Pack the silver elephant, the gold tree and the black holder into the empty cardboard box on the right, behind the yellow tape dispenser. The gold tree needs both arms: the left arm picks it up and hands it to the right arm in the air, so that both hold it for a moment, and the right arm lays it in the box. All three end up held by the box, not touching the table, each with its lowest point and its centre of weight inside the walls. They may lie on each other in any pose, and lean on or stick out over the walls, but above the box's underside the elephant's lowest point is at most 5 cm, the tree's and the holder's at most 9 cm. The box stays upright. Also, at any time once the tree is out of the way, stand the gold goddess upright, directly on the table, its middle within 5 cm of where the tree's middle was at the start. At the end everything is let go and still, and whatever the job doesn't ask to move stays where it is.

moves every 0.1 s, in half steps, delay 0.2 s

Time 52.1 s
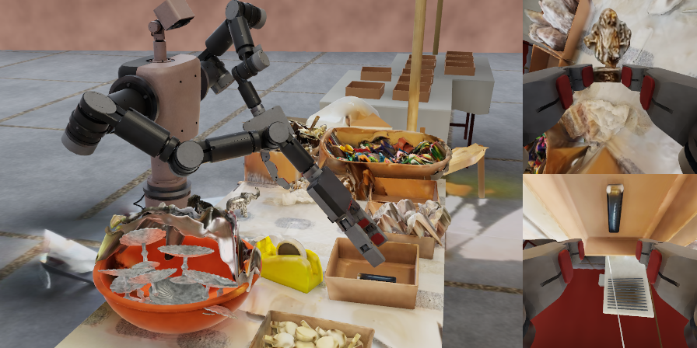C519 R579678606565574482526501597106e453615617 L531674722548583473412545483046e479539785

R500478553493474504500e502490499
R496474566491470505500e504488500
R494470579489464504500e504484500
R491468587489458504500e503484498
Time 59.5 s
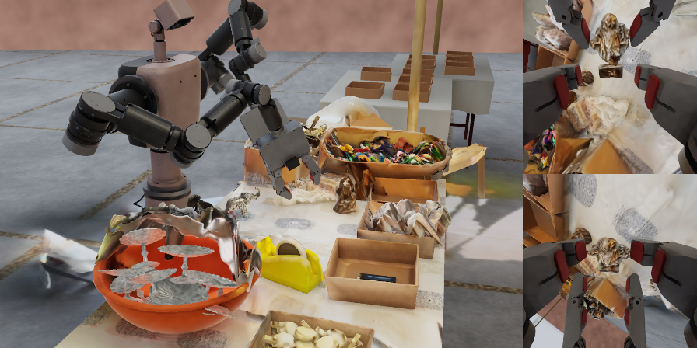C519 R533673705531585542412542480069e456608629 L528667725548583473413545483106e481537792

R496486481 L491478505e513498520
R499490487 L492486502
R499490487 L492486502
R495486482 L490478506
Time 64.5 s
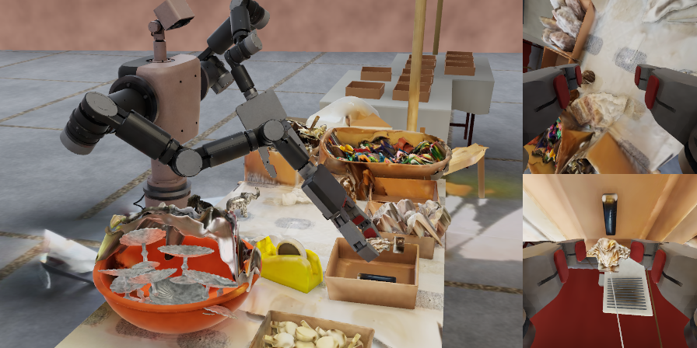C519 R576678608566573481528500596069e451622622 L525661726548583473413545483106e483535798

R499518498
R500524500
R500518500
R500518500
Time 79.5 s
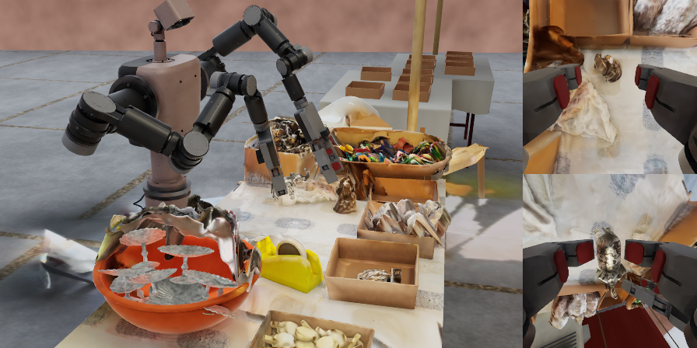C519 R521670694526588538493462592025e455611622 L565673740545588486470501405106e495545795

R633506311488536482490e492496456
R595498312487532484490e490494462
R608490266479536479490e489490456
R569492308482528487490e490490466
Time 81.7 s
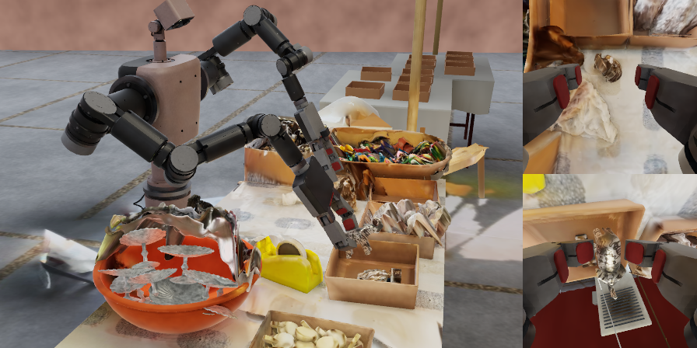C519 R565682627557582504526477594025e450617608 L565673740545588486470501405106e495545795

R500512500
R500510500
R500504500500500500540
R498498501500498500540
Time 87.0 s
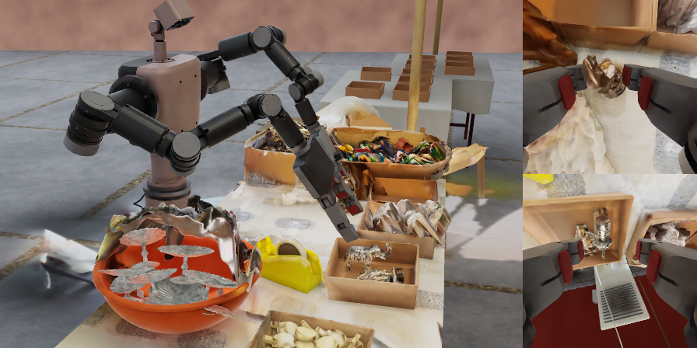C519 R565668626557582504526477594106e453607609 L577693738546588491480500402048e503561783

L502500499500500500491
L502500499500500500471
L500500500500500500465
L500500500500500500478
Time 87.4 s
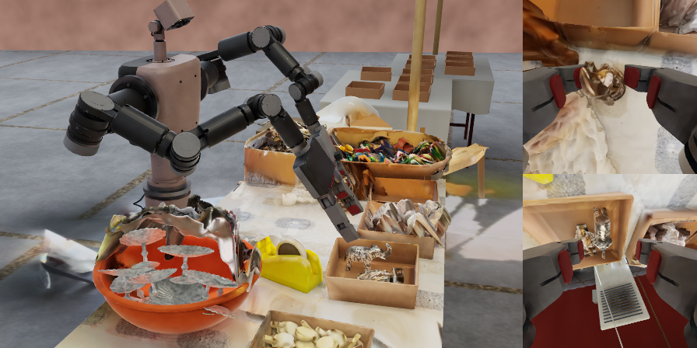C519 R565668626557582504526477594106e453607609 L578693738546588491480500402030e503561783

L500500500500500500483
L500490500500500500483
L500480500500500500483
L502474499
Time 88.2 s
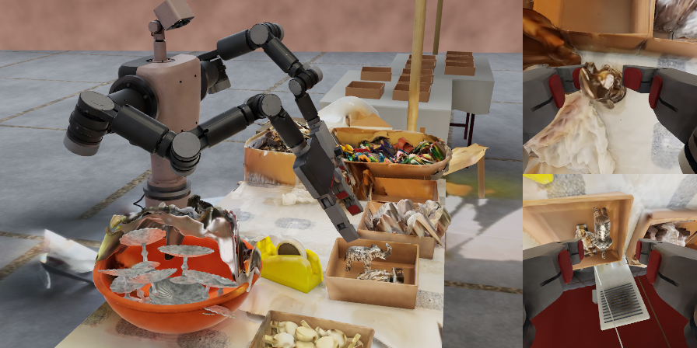C519 R565668626557582504526477594106e453607609 L578688739546588491480501402023e501557784

L502476499
L502486499
hold
hold
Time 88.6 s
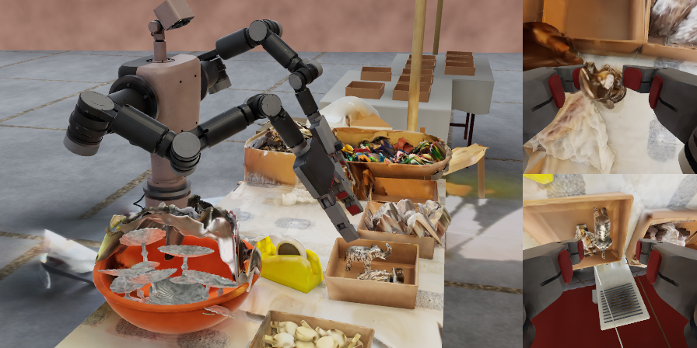C519 R565668626557582504526477594106e453607609 L578684738546588491480501402023e500555785

hold
L502498503502502499490e497498499
L510492510503504494490e493494499
L521484521507508487490e488488500
L527476528510512481490e482484501
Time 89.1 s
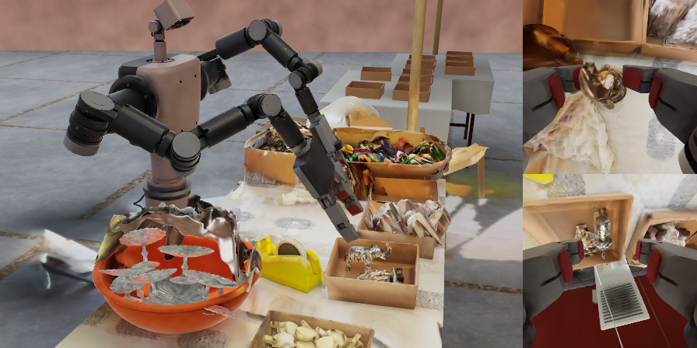C519 R565668626557582504526477594106e453607609 L579683739547588491478502402023e499554785

L531468531511516478490e478478501
L525464529511524475490e471474502
L517462527511528475490e467472502
L499464519512532480490e463472503
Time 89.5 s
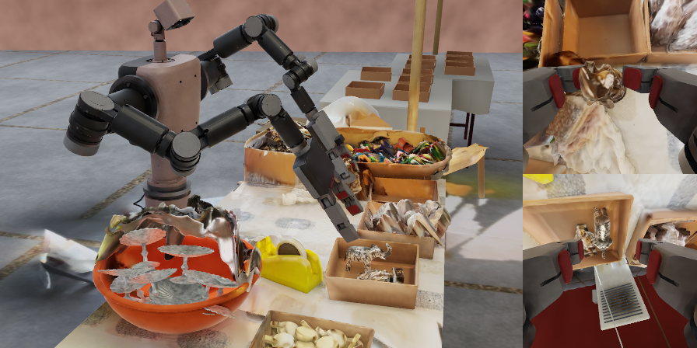C519 R565668626557582504526477594106e453607609 L585676745560579490467513406023e494550785

L477470513512534484490e461470504
L455480509509536488490e459472505
L426498511507536496490e456474504
L401510512507538505490e454474503
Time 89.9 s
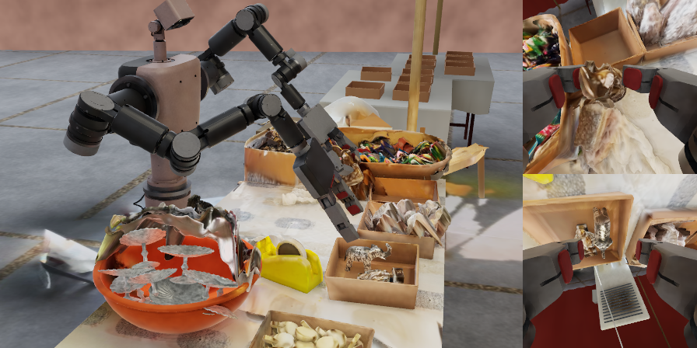C519 R565668626557582504526477594106e453607609 L580670747566573479447525419023e486544786

L378520515507536512490e453476506
L359526519505532518490e456478506
L350530526503528521490e457482506
L346530528502524524490e462486505
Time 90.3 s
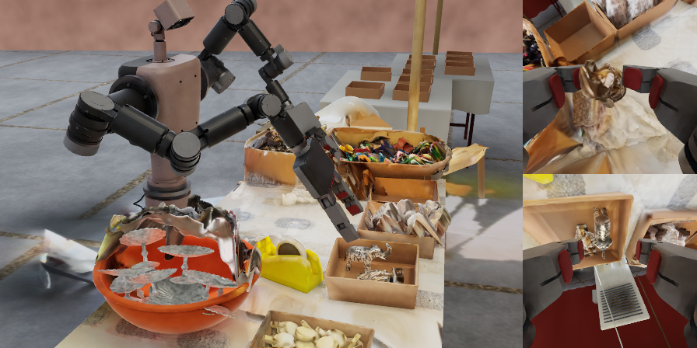C519 R565668626557582504526477594106e453607609 L554675750552579466425522437023e477539787

L351526533501518527490e464488506
L363518529500514525490e468490504
L386514525500510521490e474492503
L416508517500508516490e483496503
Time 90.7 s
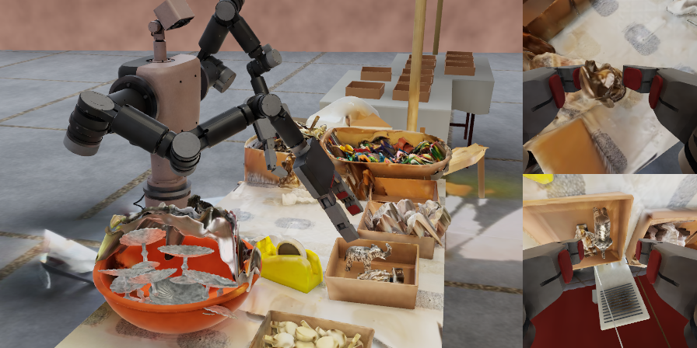C519 R565668626557582504526477594106e453607609 L522680755530587460414507450023e469536788

L451504511500504509490e488496502
L484502504e494498501
hold
hold
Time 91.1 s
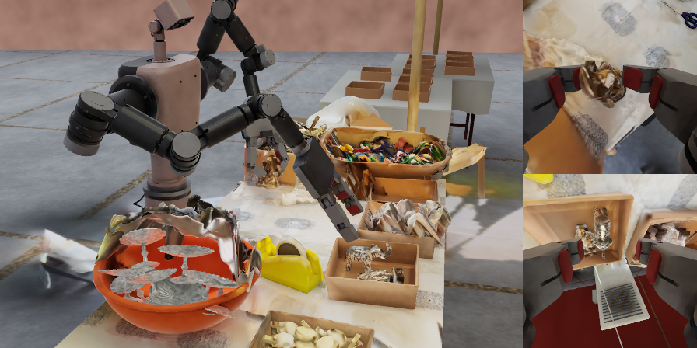C519 R565668626557582504526477594106e453607609 L509682758522589459412500453023e467536789

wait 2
L500512500
L500524500
L499516503
L497516504
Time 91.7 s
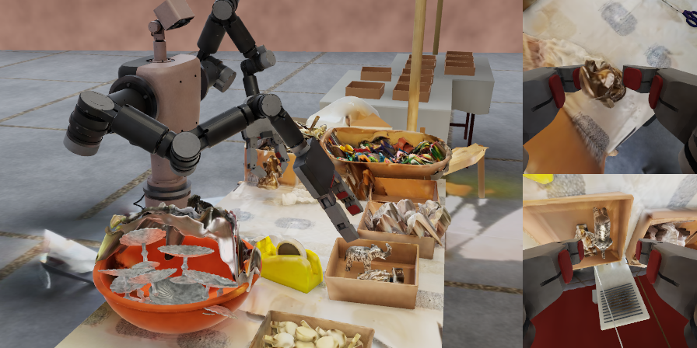C519 R565668626557582504526477594106e453607609 L510684757522589459411501454023e469536788

L500524500
L498518501
L498516501
L498520501
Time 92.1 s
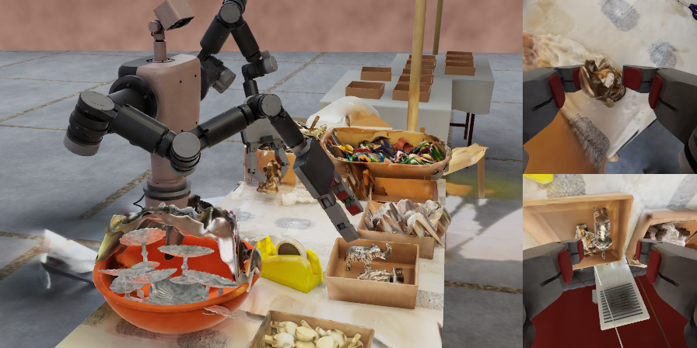C519 R565668626557582504526477594106e453607609 L509688758522589460412501453023e475539787

L499520503
L499516503
L498514501
L498512501
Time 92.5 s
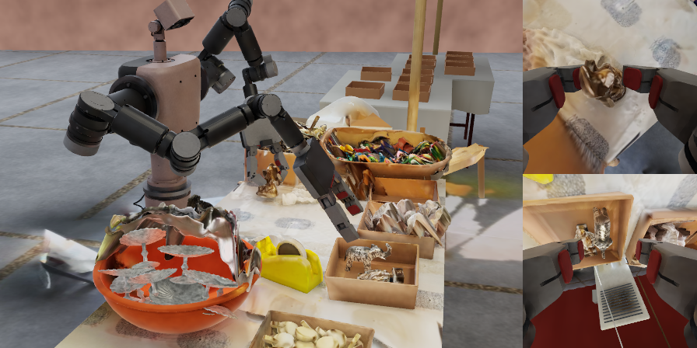C519 R565668626557582504526477594106e453607609 L510691758522589459412501453023e480542786

L498504501501500502540
L500498500501500502540
L502496499500500500540
L500496500500500500540
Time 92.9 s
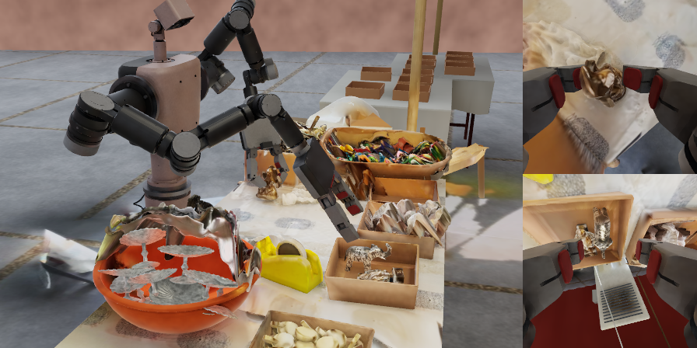C519 R565668626557582504526477594106e453607609 L510692759522589460412500453060e481543785

L500498500500500500540
L500498500500500500519
L500496500500500500505
L500496500
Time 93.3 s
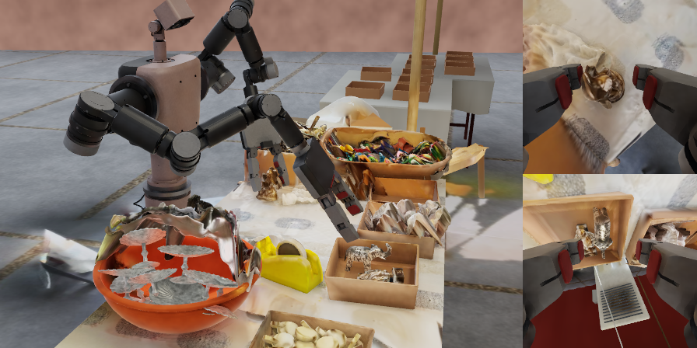C519 R565668626557582504526477594106e453607609 L510692759522589460412500453106e480542785

L497488504
L494480510
L494476510
L495474512
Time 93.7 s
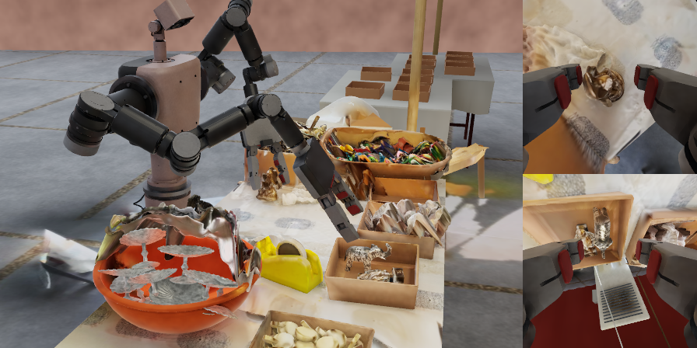C519 R565668626557582504526477594106e453607609 L509689760522589460412500453106e477540787

L497476511
L496476509
L496474509
L497476511
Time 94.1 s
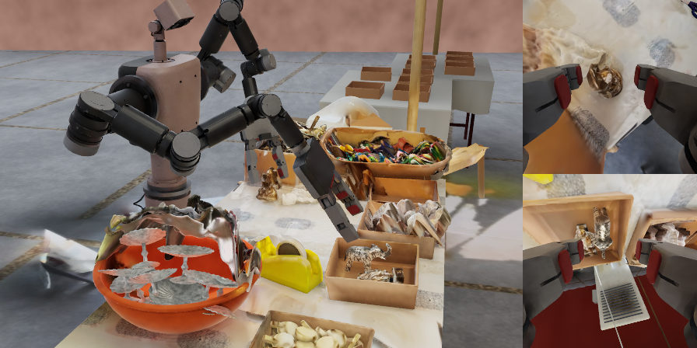C519 R565668626557582504526477594106e453607609 L508684762522589460412500452106e471536791

L495476512
L495476512
L497476511
L497476511
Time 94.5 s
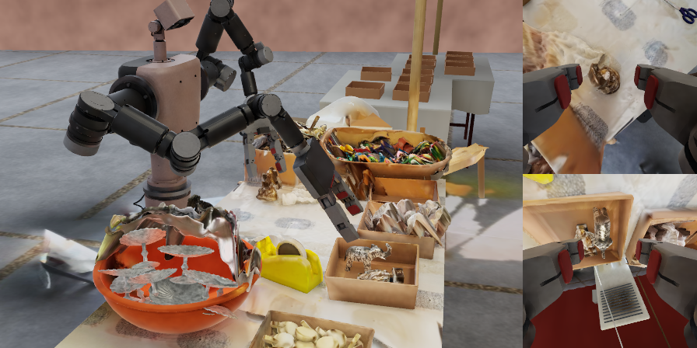C519 R565668626557582504526477594106e453607609 L506679764521589459412500453106e463534793

L495476512
L495476512
L495476512
L496476514
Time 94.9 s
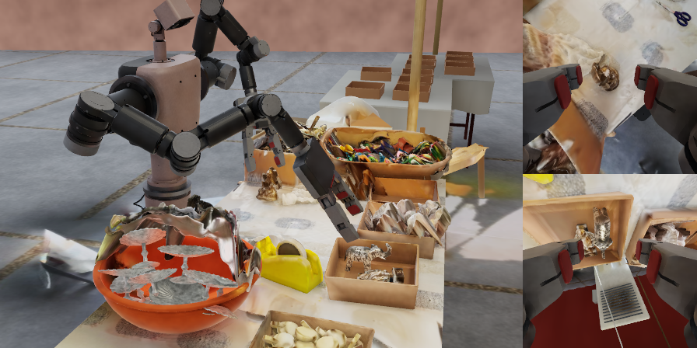C519 R565668626557582504526477594106e453607609 L505674766521589459412500453106e454533793

L499486507
L503496501
hold
hold
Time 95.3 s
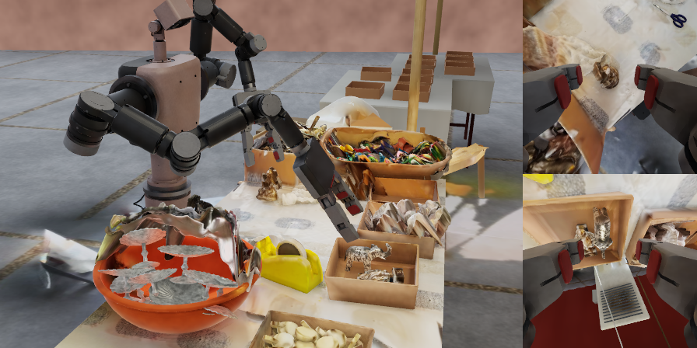C519 R565668626557582504526477594106e453607609 L504671768522589459412500453106e449533794

hold
hold
hold
hold
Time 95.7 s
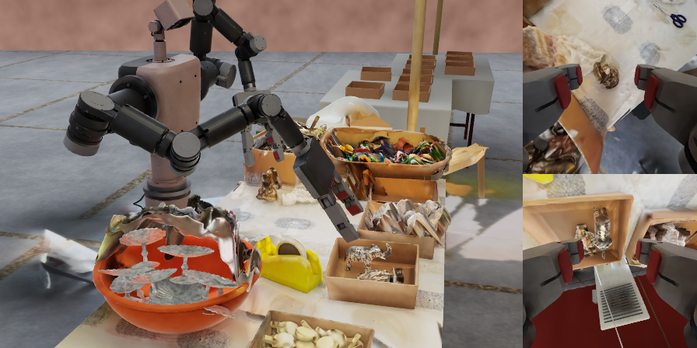C519 R565668626557582504526477594106e453607609 L505671768522589459412500453106e449533794

hold
hold
hold
hold
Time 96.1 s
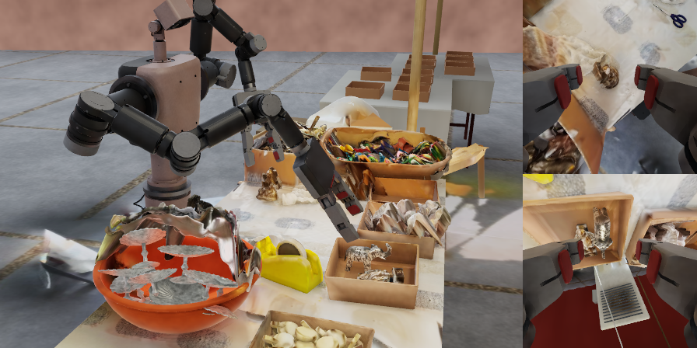C519 R565668626557582504526477594106e453607609 L505671768522589459412500453106e449533794

hold
hold
hold
hold
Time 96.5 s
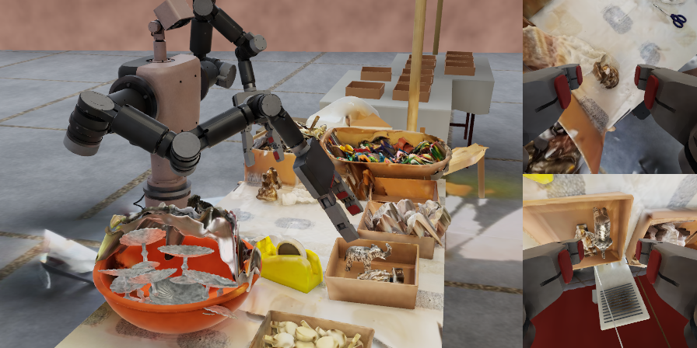C519 R565668626557582504526477594106e453607609 L505671768522589459412500453106e449533794

done
